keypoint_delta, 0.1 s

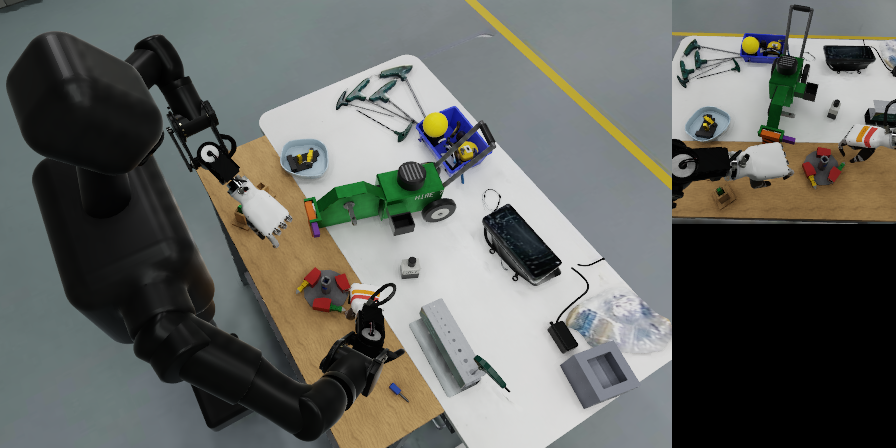R 30 1235 477, -53 84 13, 26 1 97, 20, tips -40 130 184, -44 173 203, -47 126 145, -65 132 133, -87 137 128. L -167 1156 620, -4 95 -30, 75 -17 -64, 34, tips 36 104 196, 38 173 208, 41 119 149, 61 124 139, 84 127 136. Camera 1270, 0 86 50, 100 0 0

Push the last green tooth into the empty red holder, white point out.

R500500500498500494501500506t500500500i500499500 L484502520497500503499497492t500501500i500499500m500500500r500500500
